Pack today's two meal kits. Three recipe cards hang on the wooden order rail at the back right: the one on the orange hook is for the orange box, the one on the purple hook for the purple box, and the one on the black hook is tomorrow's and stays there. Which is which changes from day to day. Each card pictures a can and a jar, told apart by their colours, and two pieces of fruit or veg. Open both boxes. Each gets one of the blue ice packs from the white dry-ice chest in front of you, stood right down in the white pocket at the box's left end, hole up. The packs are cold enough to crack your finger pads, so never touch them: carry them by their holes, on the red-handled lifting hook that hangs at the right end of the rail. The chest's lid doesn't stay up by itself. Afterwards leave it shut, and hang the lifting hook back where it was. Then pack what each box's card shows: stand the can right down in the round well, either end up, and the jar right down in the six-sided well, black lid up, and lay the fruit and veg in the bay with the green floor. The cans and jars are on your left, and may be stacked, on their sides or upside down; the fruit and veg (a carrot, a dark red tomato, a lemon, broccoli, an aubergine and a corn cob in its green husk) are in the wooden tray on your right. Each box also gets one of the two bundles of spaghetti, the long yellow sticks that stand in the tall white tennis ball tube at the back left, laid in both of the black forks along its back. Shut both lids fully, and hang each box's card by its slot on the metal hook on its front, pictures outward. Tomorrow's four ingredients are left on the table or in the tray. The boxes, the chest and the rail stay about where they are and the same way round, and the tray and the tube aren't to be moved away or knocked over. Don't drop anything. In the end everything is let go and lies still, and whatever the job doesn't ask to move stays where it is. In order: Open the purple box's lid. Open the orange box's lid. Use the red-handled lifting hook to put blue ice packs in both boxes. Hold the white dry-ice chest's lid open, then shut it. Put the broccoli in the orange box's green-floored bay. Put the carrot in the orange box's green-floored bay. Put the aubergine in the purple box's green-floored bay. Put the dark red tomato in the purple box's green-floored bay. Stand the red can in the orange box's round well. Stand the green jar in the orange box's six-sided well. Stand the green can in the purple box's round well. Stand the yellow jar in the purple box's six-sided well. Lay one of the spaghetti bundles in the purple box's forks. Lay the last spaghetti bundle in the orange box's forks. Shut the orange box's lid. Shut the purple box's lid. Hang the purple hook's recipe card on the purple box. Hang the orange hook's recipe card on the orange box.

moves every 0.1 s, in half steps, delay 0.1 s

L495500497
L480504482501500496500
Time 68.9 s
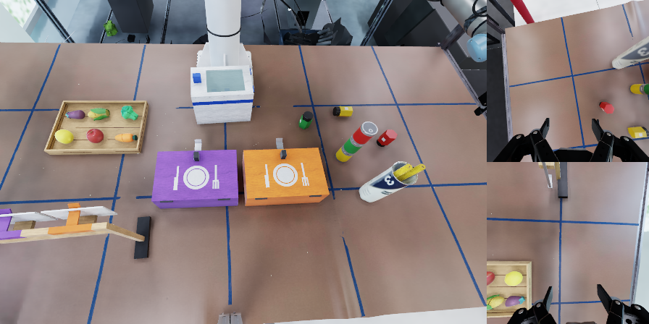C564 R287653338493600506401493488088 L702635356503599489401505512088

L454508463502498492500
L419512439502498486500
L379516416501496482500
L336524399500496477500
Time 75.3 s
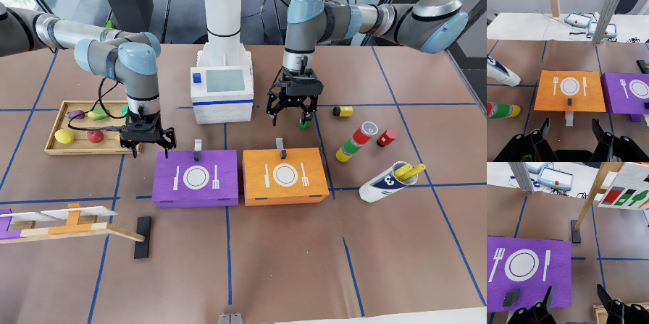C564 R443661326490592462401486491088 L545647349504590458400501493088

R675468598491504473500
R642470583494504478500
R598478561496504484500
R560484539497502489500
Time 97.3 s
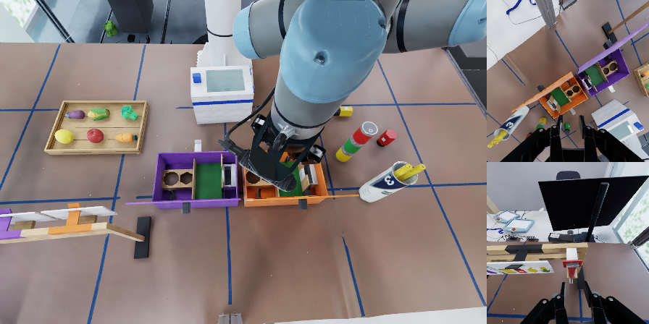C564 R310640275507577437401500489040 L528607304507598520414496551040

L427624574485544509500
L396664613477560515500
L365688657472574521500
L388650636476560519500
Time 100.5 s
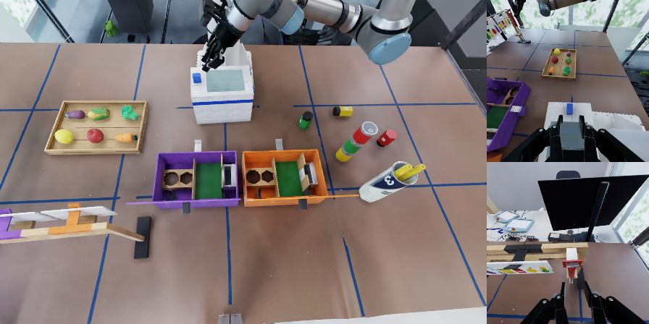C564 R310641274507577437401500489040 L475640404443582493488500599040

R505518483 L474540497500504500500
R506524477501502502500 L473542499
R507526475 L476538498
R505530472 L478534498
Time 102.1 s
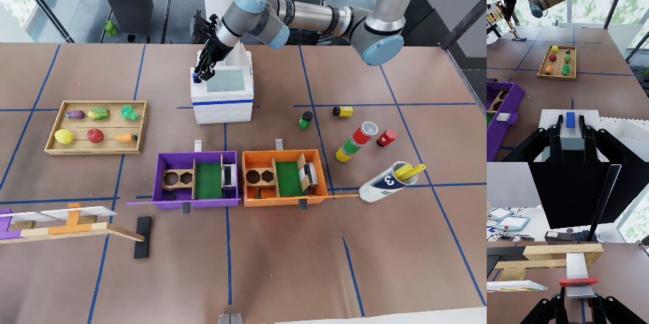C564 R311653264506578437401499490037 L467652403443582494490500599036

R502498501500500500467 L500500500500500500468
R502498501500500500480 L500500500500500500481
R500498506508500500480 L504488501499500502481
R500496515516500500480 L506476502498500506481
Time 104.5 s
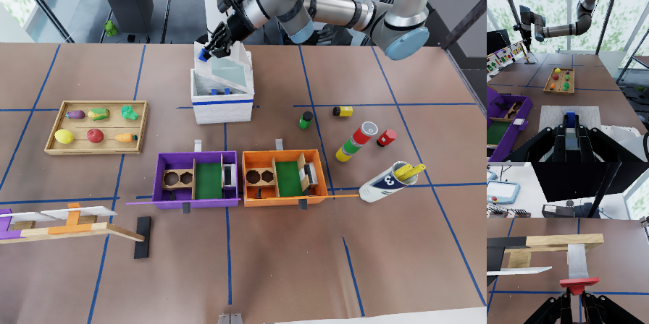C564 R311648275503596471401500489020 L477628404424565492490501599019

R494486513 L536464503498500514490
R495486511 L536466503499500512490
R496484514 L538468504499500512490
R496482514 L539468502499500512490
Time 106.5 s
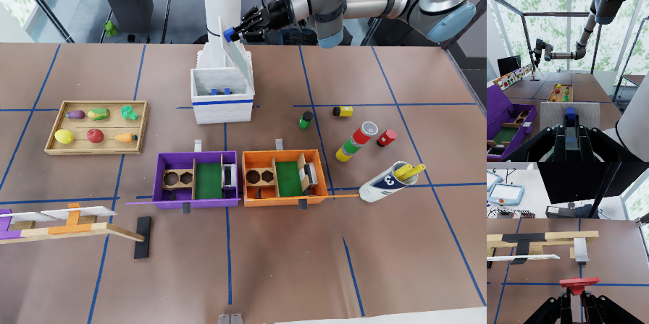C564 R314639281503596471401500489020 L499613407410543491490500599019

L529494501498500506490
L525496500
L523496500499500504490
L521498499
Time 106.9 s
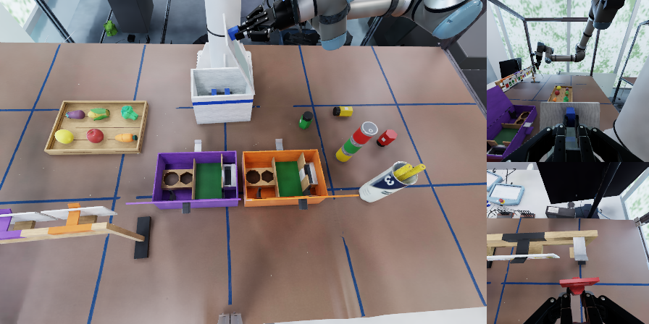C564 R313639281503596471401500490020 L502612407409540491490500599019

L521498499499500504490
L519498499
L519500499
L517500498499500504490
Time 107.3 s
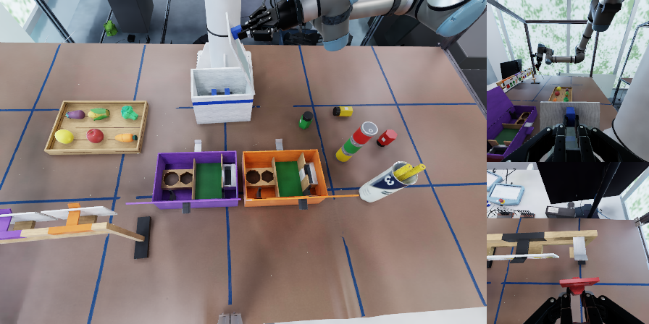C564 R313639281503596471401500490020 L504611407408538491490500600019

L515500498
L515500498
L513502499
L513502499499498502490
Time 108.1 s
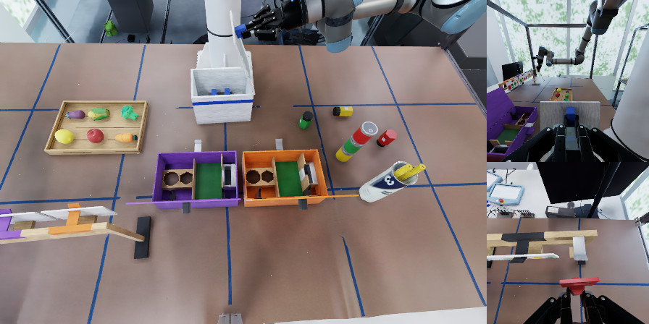C564 R313639281503596471401500490020 L506611408407536490490501599019

L511502499
L511502499501500502490
L513502499
L511502499
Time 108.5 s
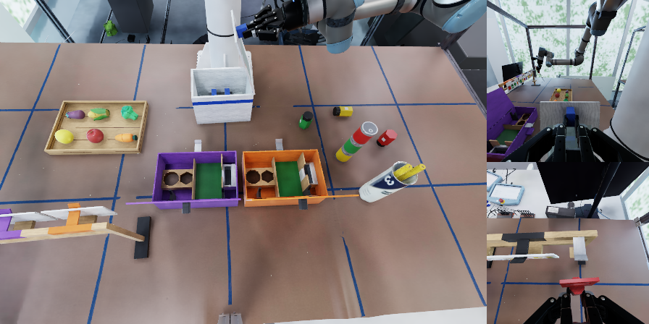C564 R313639281503596471401500490020 L507610408407535491490500600019

L509502498
L507502498
L507502498
L505502497
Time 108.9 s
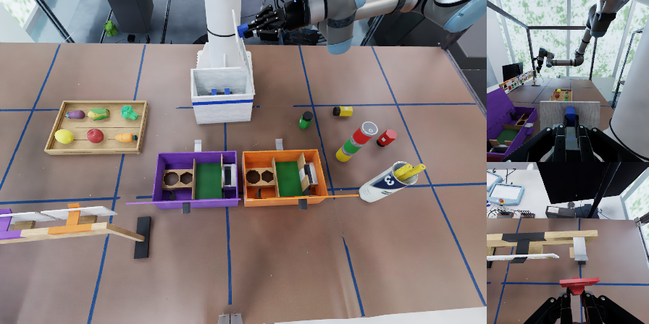C564 R313639281503596471401500490020 L508610408406534491490500600019

L503502497
L502502499
L501502498
hold
R516500500499496502490
R564502500499486502490
R637504507499470504490
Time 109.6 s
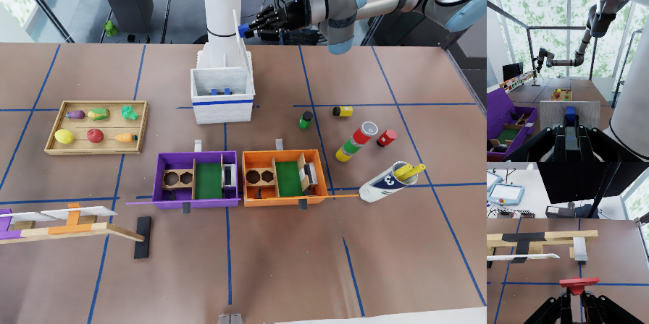C564 R314639281503596471401499489020 L509610408406534491490500600019

R724506520497450505490
R700504520497456505490
R768504544497440505490
R707502538497454503490
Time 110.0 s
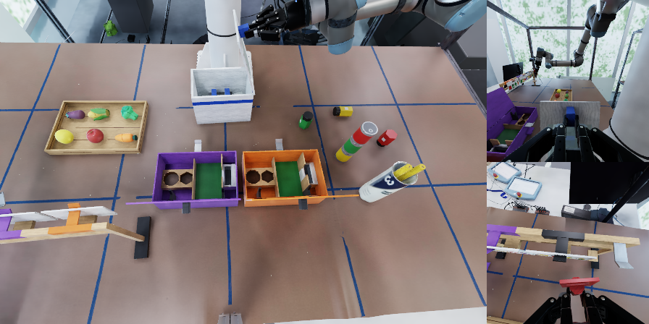C564 R334639283505595471404497474020 L509610408406534491490500600019

R780500574495438503490
R719498564498452501490
R797494612494434498490
R732492594496448499490
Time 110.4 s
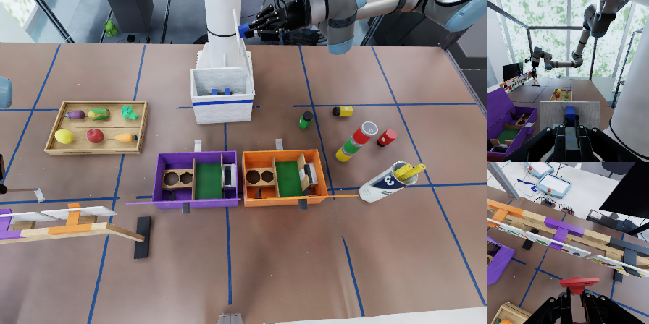C564 R364640289511595471412496453020 L509610408406534491490500600019

R803482653495428495490
R732484625495444495490
R793466691494426490490
R722470654496444493490
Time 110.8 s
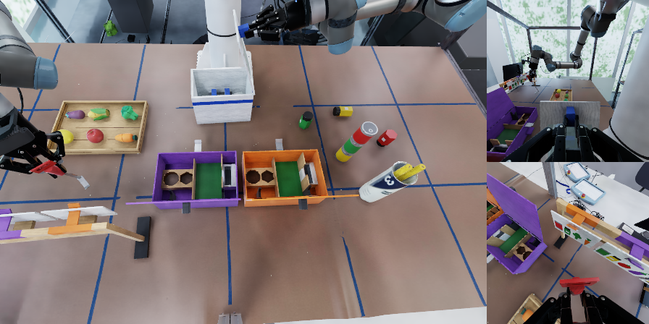C564 R396638304519594473427495432020 L509610408406534491490500600019

R663476620496458493490
R703456678495444488490
R655464642497456489490
R710434723494438482490
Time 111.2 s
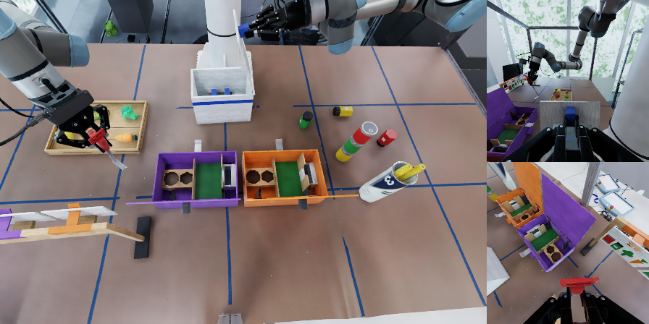C564 R421635322528593477444496417020 L509610408406534491490500600019

R664444680496450484490
R690412745495436478490
R640428690496452482490
R650400740498442475490
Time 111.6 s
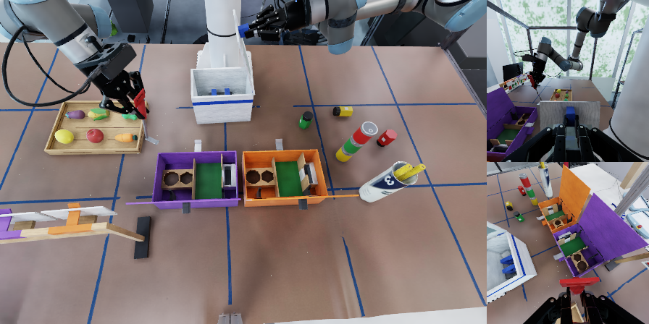C564 R444627346539590483465498407020 L509610408406534491490500600019

R607420683499456481490
R607394721498448475490
R597376737499446471490
R572396691500458475490
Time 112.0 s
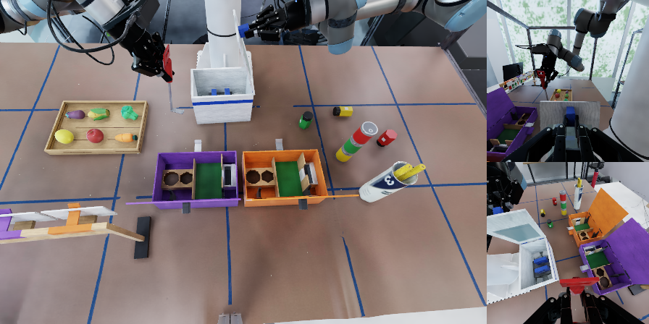C564 R459617371550586492485499401020 L509610408406534491490500600019

R558390687501458473490
R540398662500464475490
R528414629501472480490
R518438589502480486490
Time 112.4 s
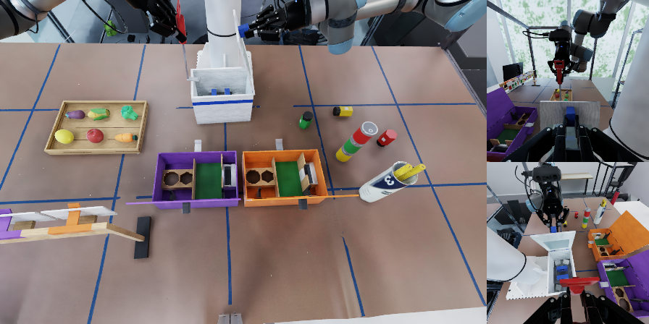C564 R467604395560580502503500400020 L509610408406534491490500600019

R508462554500488492490
R503480528501494496490
R501490513
R500496506
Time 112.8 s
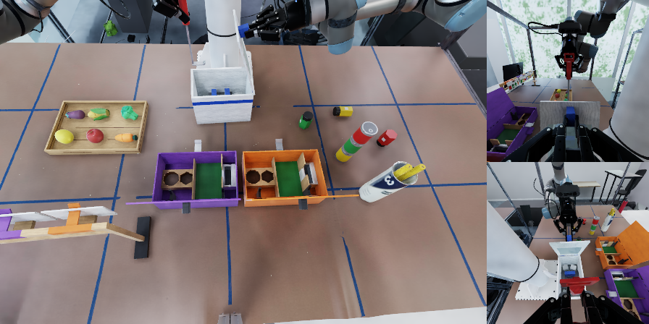C564 R469598403563577506509500400020 L509610408406534491490500600019

hold
hold
hold
hold
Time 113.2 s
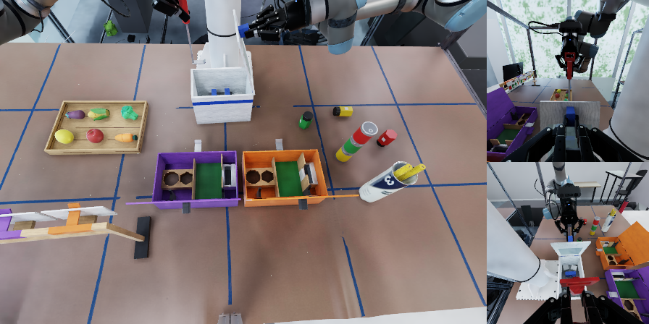C564 R469597404563577507510500400020 L509610408406534491490500600019

hold
R501512498
R501524498
R501536498
R501546498
R499550498
R499544498
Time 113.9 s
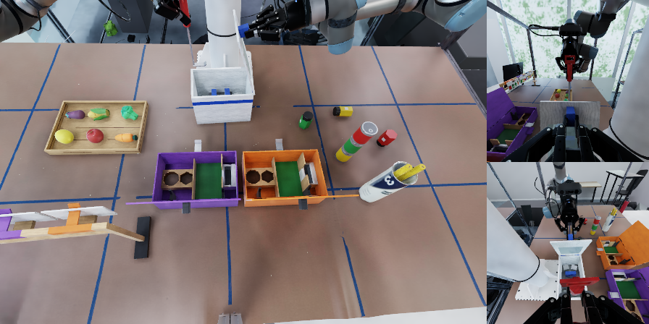C564 R469601404564577507510500401020 L509610408406534491490500600019

R499546498500502500490
R499546496
R501548496
R501550496
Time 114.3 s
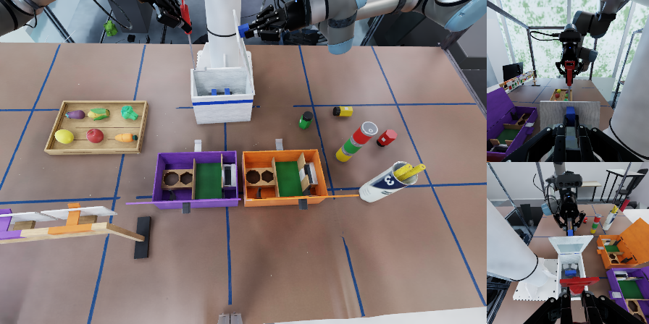C564 R469606403564577507510500400020 L509610408406534491490500600019

R501552498
R499546498500502500490
R499546498
R499546498
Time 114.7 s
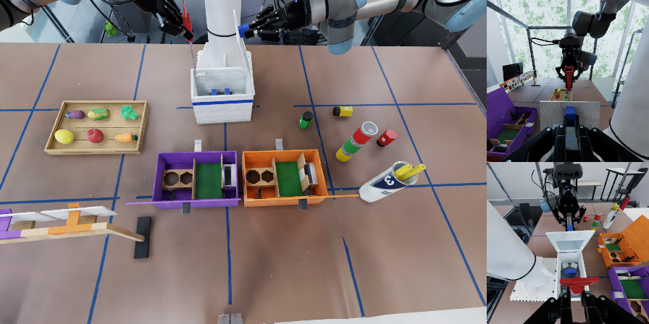C564 R469611403564577506510500400020 L509610408406534491490500600019

R499548498
R499542498
R499544498
R499546498
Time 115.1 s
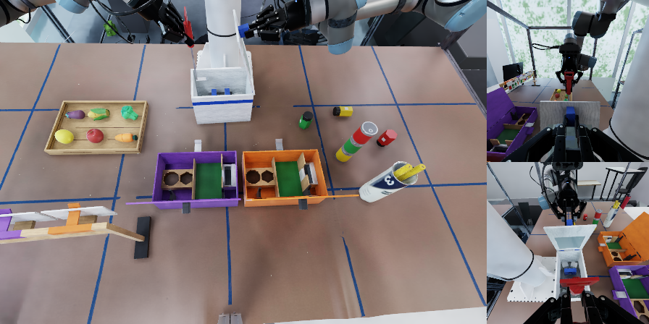C564 R469616403564577506509500400020 L509610408406534491490500600019

R499548498
R498552499
R498552499
R498552499
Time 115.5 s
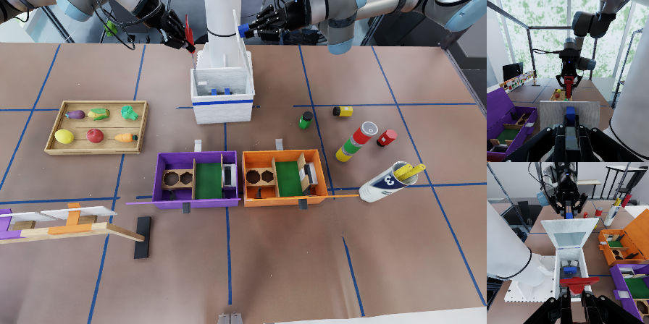C564 R469622403564577506509500400020 L509610408406534491490500600019

R498552499
R499544498
R499544498
R499544498
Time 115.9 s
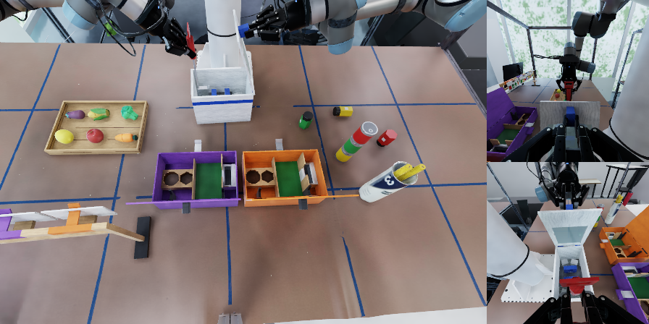C564 R469627403564577506509500400020 L509610408406534491490500600019

R499548498
R498550499
R498552499
R498552499
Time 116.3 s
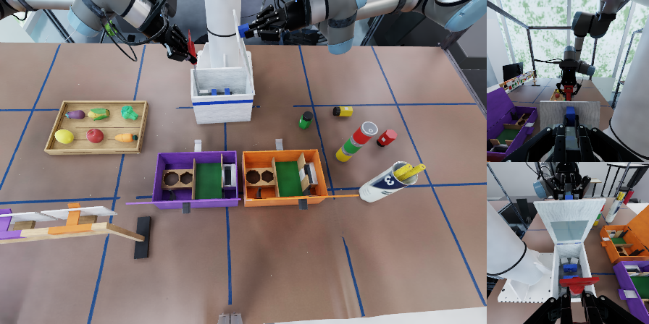C564 R469633403564577506509500400020 L509610408406534491490500600019

R498552499
R498542499
R499536498
R499530498
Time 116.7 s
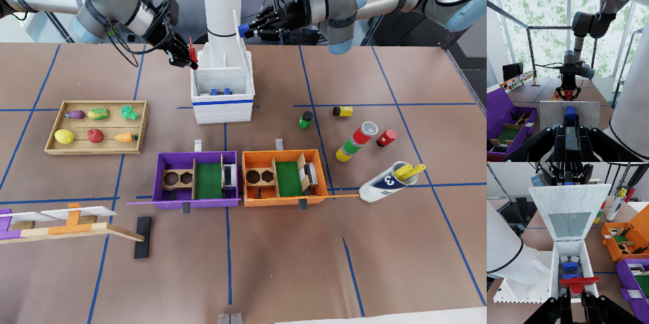C564 R469638403564577506509500400020 L509610408406534491490500600019

R499526498
R498526499
R504520499
R512514501
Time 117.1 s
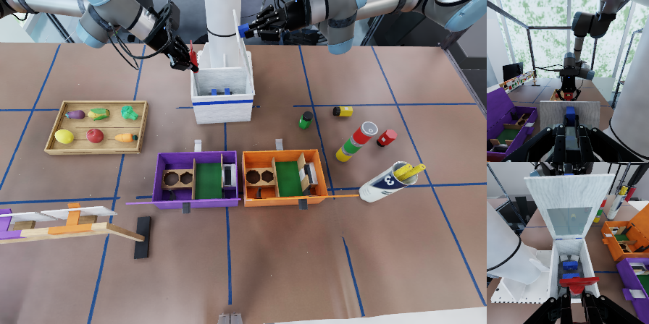C564 R470641403564577506509500400020 L509610408406534491490500600019

R524508502
R536504503
R534504503
R539502502
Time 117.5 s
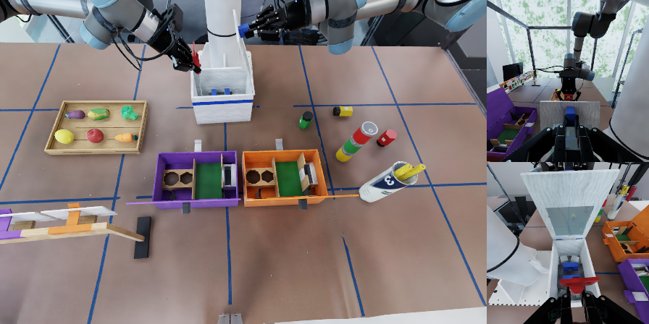C564 R472642404564577506509500400020 L509610408406534491490500600019

R541502502
R537502501
R531500502
R527498501
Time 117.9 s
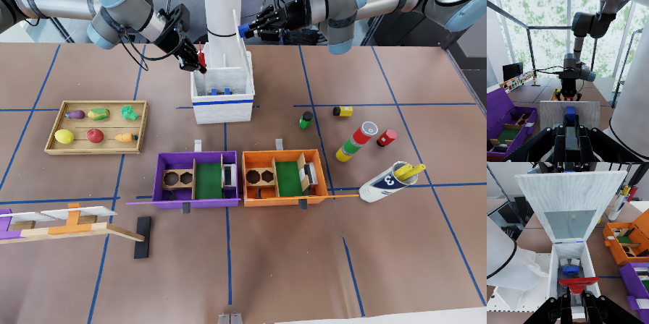C564 R477642404564577506509500400020 L509610408406534491490500600019

R516494500
R511490499
R506486500
R502482499
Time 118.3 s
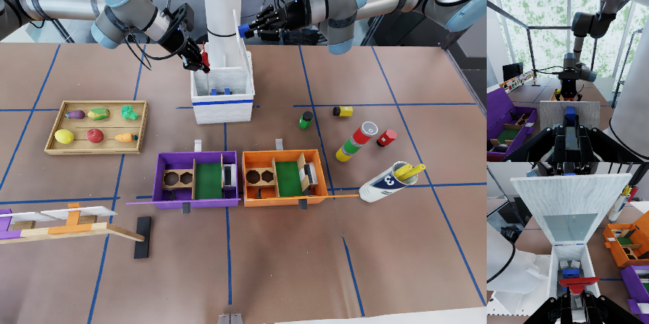C564 R479642404564577506509500400020 L509610408406534491490500600019

R502480499
R501478498
R501464498
R499450498
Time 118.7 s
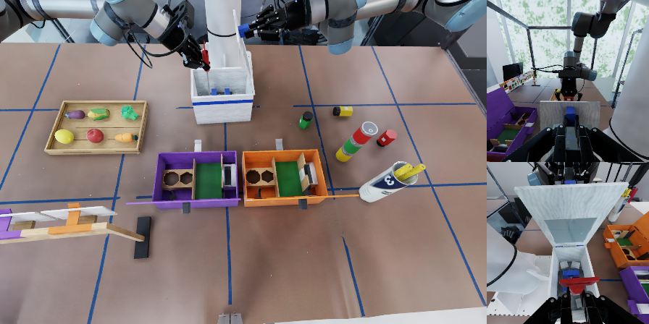C564 R479639404564577506509501400020 L509610408406534491490500600019

R499436498
R499428498
R501408498
R501392498
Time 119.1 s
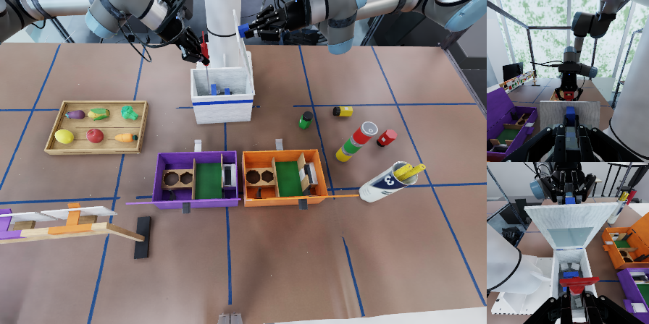C564 R479632404564577506509501400020 L509610408406534491490500600019

R501376498
R499366498
R499360498
R499358498
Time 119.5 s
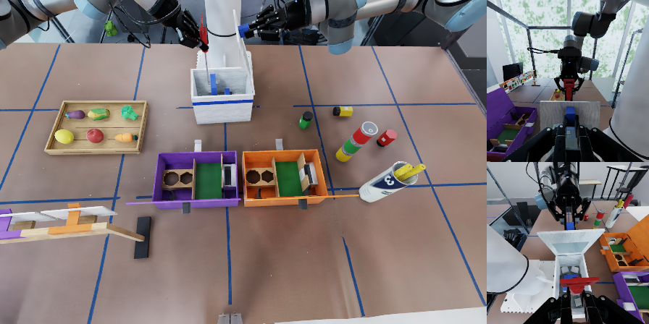C564 R480618404564577506509501400020 L509610408406534491490500600019

R498370491
R500384484
R504396470
R505406456
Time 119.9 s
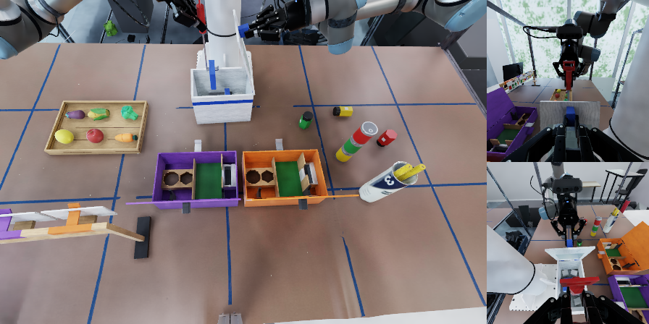C564 R480603403564577506509501400020 L509610408406534491490500600019

R509410444
R510412439
R509434451
R507456465
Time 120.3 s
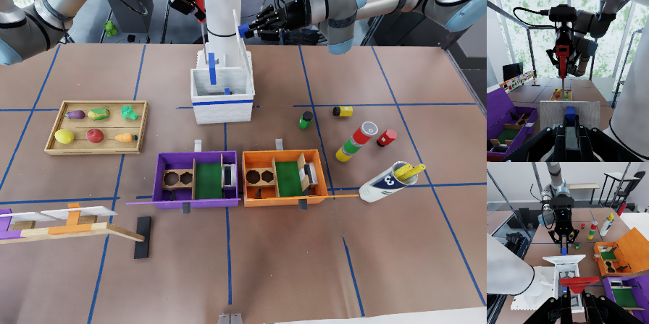C564 R481592398564577506509501400020 L509610408406534491490500600019

R504476478
R501488488
R500496494
hold
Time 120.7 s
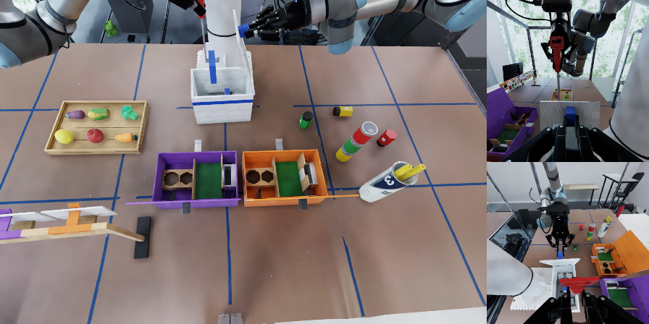C564 R481587394564577506509501400020 L509610408406534491490500600019

R499504502
R499506504
R499506504
R499504504
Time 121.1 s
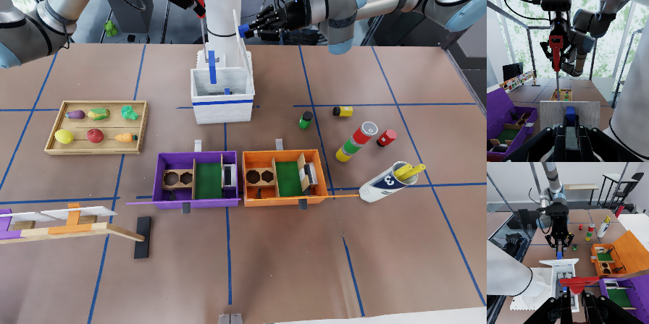C564 R481587394564577506509500400020 L509610408406534491490500600019

R499502504
hold
hold
hold
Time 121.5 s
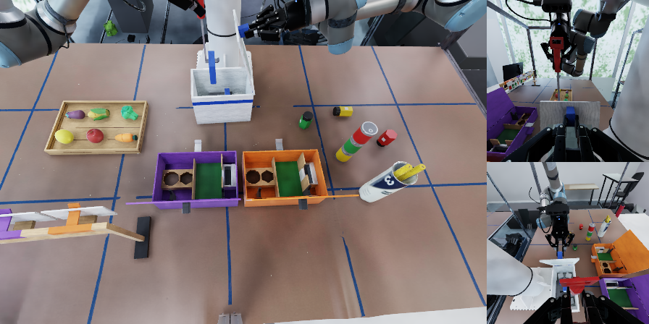C564 R481587394564577506509500400020 L509610408406534491490500600019

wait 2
R506504491
R523516469500502500490
R544536435
R568556392499504502490
R582576348
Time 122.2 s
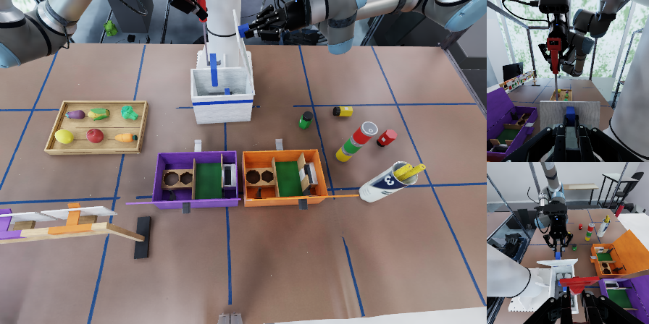C564 R484589391564577506508501400020 L509610408406534491490500600019

R587592306499506502490
R579602271
R557580314
R541578298500504500490
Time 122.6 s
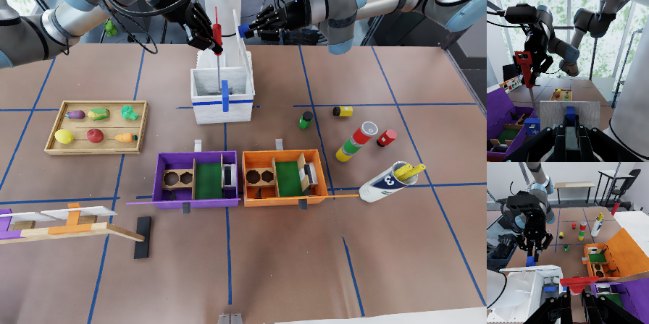C564 R494599371563577504506501400020 L509610408406534491490500600019

R525576289500504500490
R509574277501506498490
R494568279
R484556303
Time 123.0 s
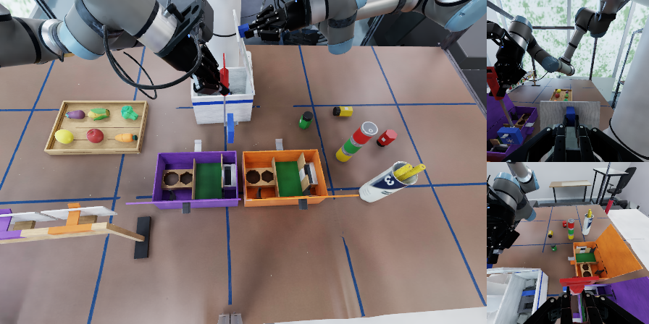C564 R498609346563577503505501400020 L509610408406534491490500600019

R480540348
R483526398
R489514441
R494506469
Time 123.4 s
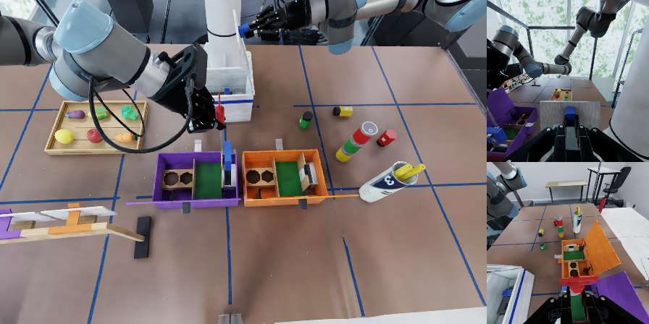C564 R496615327564577503503501400020 L509610408406534491490500600019

R496502484
R498500491
R499498496
hold
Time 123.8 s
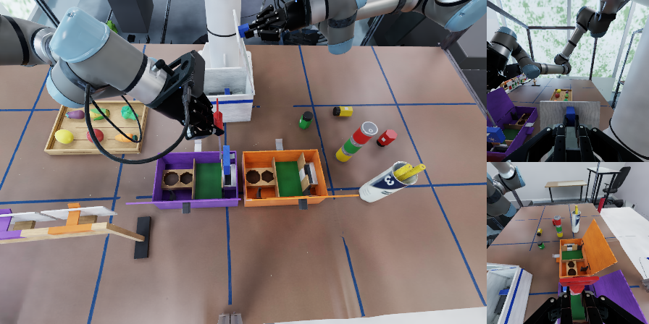C564 R495615324564577503503501400020 L509610408406534491490500600019

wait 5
R499530498
R491586494
R485614494498502499490
R486606496
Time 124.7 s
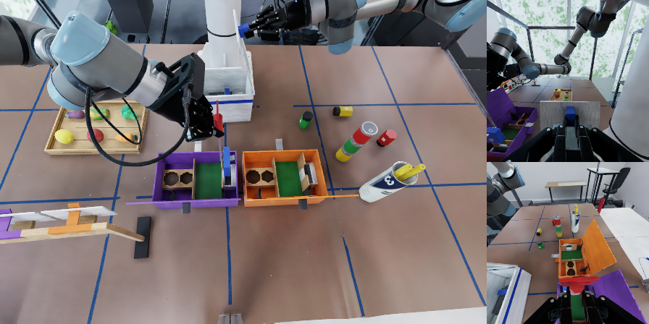C564 R495618323564577502503500400020 L509610408406534491490500600019

R488578499
R492546500
R496526501
R496516501
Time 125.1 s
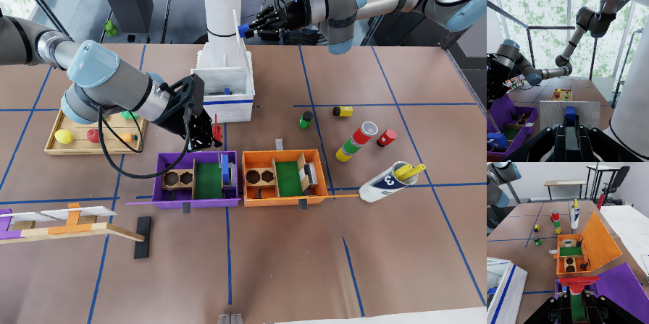C564 R494628323564577501503500400020 L509610408406534491490500600019

R498510501
R498504501
hold
hold
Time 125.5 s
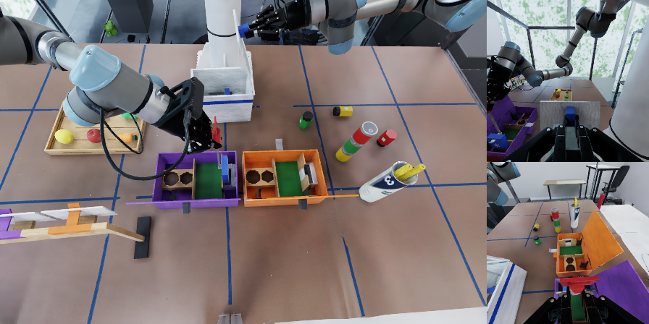C564 R493630323564577501502500400020 L509610408406534491490500600019

R502496501
R502496501
R502496501
R502496501
R502496499
R502496499
R502496499
hold
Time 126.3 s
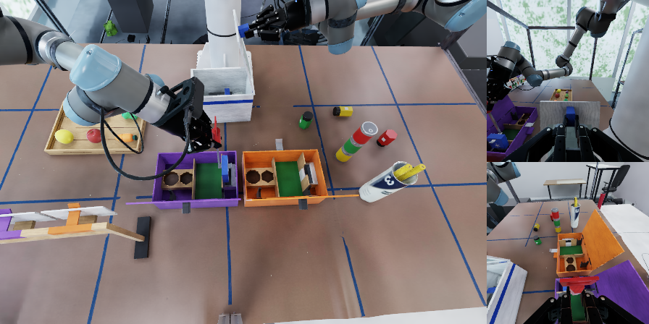C564 R493630323564577502502500400020 L509610408406534491490500600019

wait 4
R500504500
R502504501
R502506501
R504508501
R506508502
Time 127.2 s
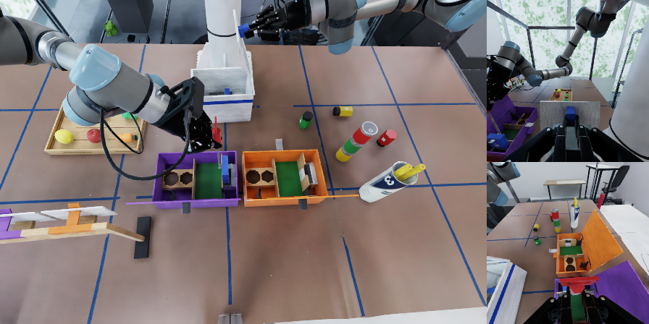C564 R493629323564577501502500400020 L509610408406534491490500600019

R508508502
R508508502
R508508502
R507506504
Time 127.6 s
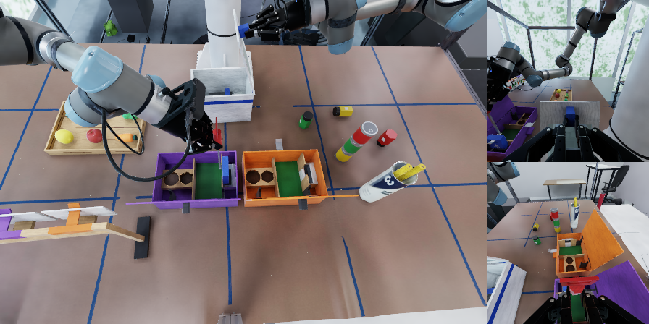C564 R494630322564577501502500400020 L509610408406534491490500600019

R507506504
R507506504
R507506504
R505508503
